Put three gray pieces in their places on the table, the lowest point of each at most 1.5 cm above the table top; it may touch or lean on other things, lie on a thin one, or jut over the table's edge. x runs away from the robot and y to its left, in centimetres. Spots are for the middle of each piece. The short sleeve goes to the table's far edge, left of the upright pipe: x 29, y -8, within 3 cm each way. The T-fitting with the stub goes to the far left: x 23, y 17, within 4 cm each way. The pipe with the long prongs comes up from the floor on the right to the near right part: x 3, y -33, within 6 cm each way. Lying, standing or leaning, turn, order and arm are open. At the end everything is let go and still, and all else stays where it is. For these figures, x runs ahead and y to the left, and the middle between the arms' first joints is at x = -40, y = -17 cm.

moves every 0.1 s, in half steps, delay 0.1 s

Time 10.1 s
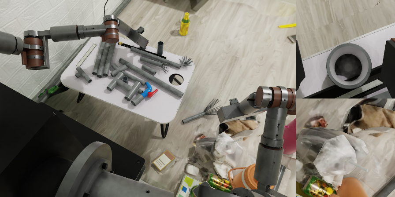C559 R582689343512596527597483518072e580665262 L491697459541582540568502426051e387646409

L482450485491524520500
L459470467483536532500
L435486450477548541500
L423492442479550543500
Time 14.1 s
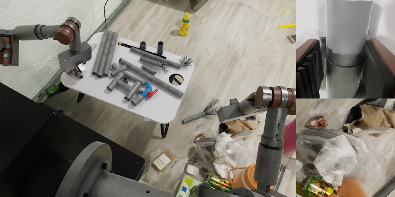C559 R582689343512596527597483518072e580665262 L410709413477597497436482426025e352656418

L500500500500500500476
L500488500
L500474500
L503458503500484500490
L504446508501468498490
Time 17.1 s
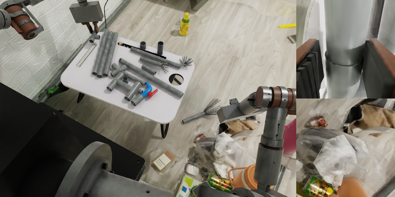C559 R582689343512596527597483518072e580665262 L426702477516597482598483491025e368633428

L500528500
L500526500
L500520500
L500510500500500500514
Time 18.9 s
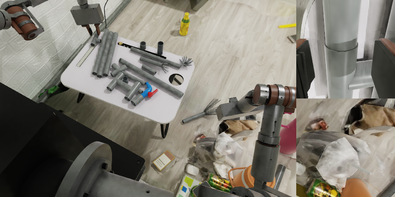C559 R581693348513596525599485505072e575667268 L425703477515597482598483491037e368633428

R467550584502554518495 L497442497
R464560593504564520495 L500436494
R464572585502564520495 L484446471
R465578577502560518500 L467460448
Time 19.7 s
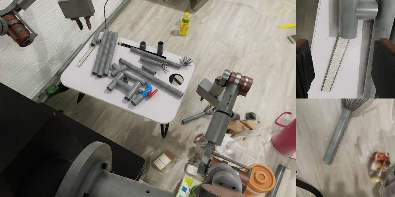C559 R570728378508598518562510422061e544671292 L419687467516597482598482490037e358641427

R491612520501544515500
R494604517499530510500
R499592515498516506500
R501582515
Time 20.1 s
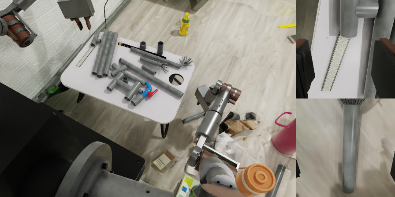C559 R569752382504598517539514409060e539669298 L419687467516597482598482490037e358642426

R505556510
R502530507
R502514505
hold
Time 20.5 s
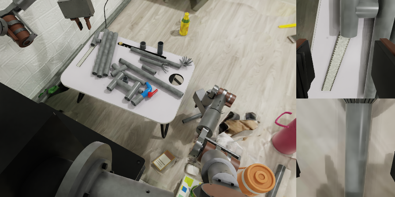C559 R570761384504598517539514409060e540666302 L419687467516597482598482490037e358642426

hold
hold
hold
R502506494500500500490
R504512489500500500490
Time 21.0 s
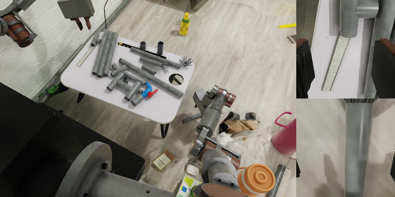C559 R570761385504598517539514409054e540665303 L419687467516597482598482490037e358642426

R503524491500500500492
R501538492500500500494
R499530497
R497520501
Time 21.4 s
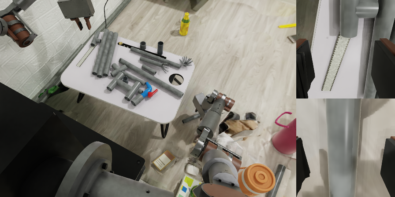C559 R570767382504598517539514409047e541665303 L419687467516597482598482490037e358642426

R499508502
hold
hold
hold
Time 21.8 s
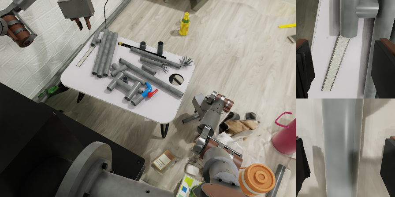C559 R570769382504598517539514409047e542664304 L419687467516597482598482490037e358642426

R500500500500500500460
R500500500500500500460
R500500500500500500475
R500500500500500500485
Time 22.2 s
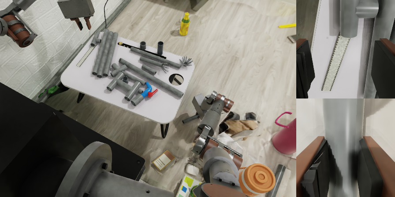C559 R570769382504598517539514409016e542664304 L419687467516597482598482490037e358642426

R500502500500500500485
R500500500500500500485
R500486500
R500476500
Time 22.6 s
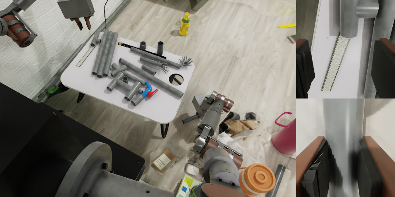C559 R571767383504598517539514409016e541665303 L419687467516597482598482490037e358642426

R499456497
R499436497501498498490
R498414495503492497490
R494398492503488497490
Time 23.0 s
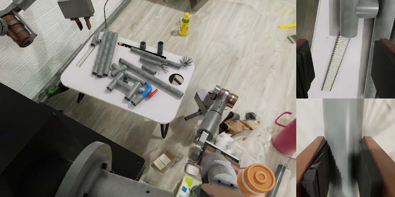C559 R571752382504598518542514410016e540669298 L419687467516597482598482490037e358642426

R494388492503486497490
R497384490503486497490
R499382491504488495490
R497382490504488495490
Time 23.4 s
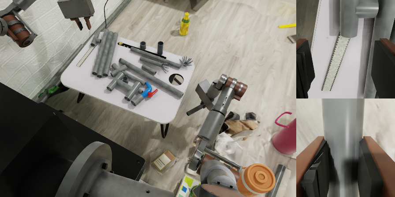C559 R569727380504598520551515415016e540671294 L419687467516597482598482490037e358642426

R494382492504486495490
R492380493504486495490
R471388492504484495490
R453394490504482495490
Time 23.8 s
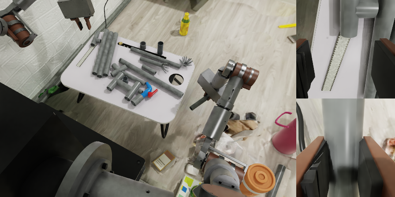C559 R565702376505597522561514422016e542670295 L419687467516597482598482490037e358642426

R423424490506482496490
R398450488506482496490
R384478488503484497490
R381498491503486497490
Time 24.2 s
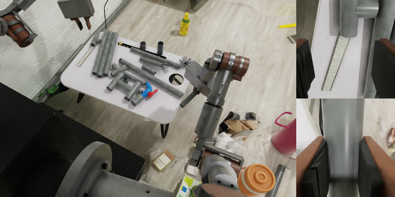C559 R545689374505596526571515432016e536670296 L419687467516597482598482490037e358642426

R379508488503486497490
R377510487501486496490
R396522488501488498490
R417534490502490501490
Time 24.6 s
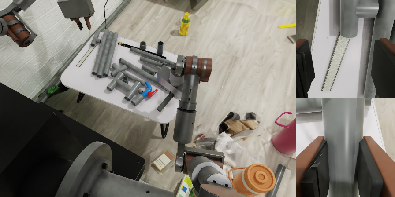C559 R519692371505596528579514440016e525673293 L419687467516597482598482490037e358642426

R448532491
R475526493e505506487
R491516497e513502494
R500504500
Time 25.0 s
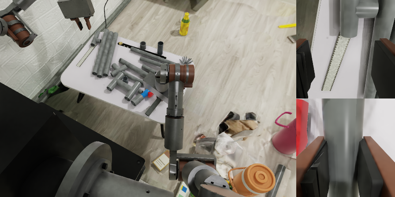C559 R512698370504596529580514441016e522675289 L419687467516597482598482490037e358642426

hold
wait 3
R500508500
R500518500
R500524500
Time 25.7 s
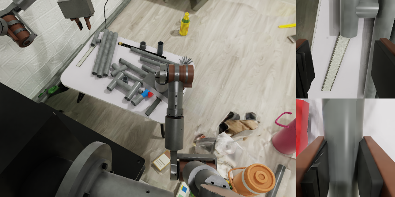C559 R512699371504596529579515441016e522675289 L419687467516597482598482490037e358642426

R501530498
R501526498
R499520497
R501512498500500500525e511502498
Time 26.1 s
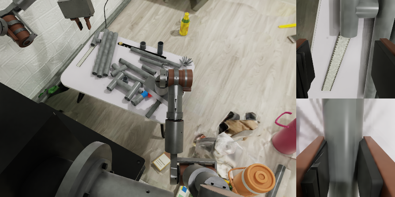C559 R512704370504596529579515441015e523676286 L419687467516597482598482490037e358642426

R500504500500500500525e512500502
R500500500498500499513
hold
hold
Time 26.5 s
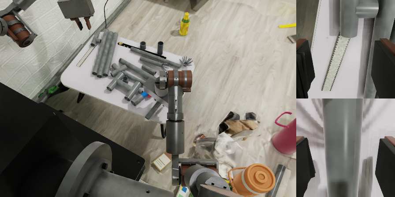C559 R512705370504596528579514441040e524676286 L419687467516597482598482490037e358642426

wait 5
R503486499
R505472498
R502456501
R502444501
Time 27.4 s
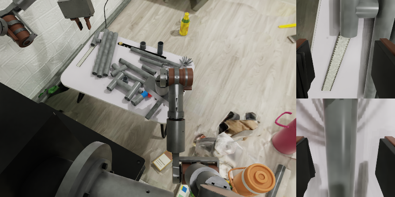C559 R513700369505596527579513440040e524675289 L419687467516597482598482490037e358642426

R507436498
R512432496
R545442473
R576454452e572500493
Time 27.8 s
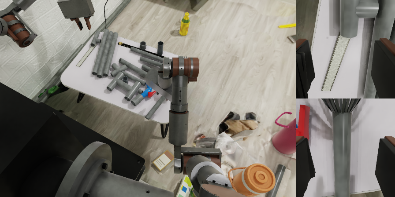C559 R517686366504596528580514441040e529672293 L419687467516597482598482490037e358642426

R585468449e582502482
R585476449
R559486463
R535494478
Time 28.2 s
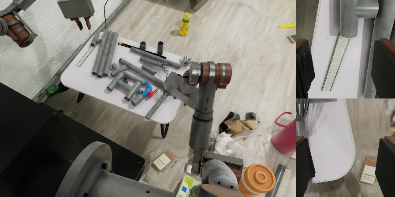C559 R534681356504596528579514441040e541672291 L419687467516597482598482490037e358642426

R516496491e530496491
R504500499e523496495
hold
hold
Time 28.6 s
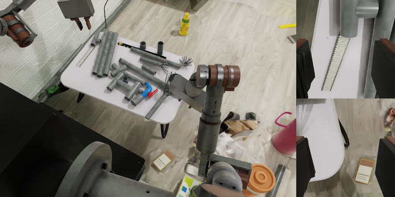C559 R535680355504596528580514441040e545672290 L419687467516597482598482490037e358642426

hold
hold
hold
hold
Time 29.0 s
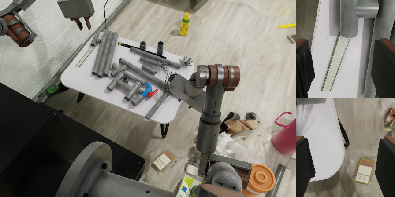C559 R535680355504596528580514441040e545672290 L419687467516597482598482490037e358642426

hold
hold
hold
hold
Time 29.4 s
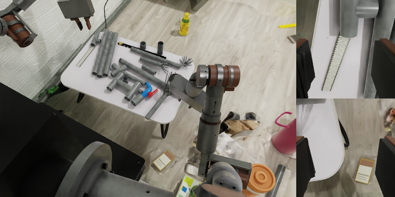C559 R535680355504596528580514441040e545672290 L419687467516597482598482490037e358642426

hold
hold
hold
hold
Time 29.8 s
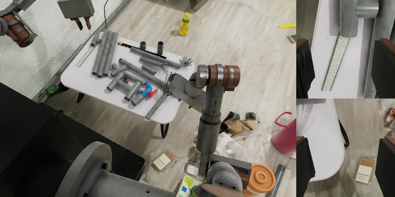C559 R535680355504596528580514441040e545672290 L419687467516597482598482490037e358642426

done
